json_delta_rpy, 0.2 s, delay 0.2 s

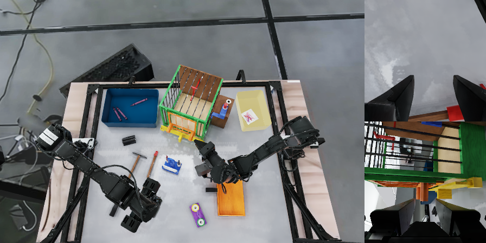R 16 -55 126, 76 63 -16, -6 -18 -98, 36. L -233 139 86, -21 -27 -94, -89 45 7, 39. Camera -277 -1 1026, 40 1 -92, -1 -100 -1

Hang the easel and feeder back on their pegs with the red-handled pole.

{"right": {"position": {"x": -0.1, "y": 0.3, "z": -0.5}, "rotation": {"roll": -0.4, "pitch": -0.2, "yaw": 0.1}, "grip": 0.44}, "left": {"position": {"x": -2.6, "y": 17.2, "z": -3.9}, "rotation": {"roll": -3.1, "pitch": -6.3, "yaw": -15.2}}}
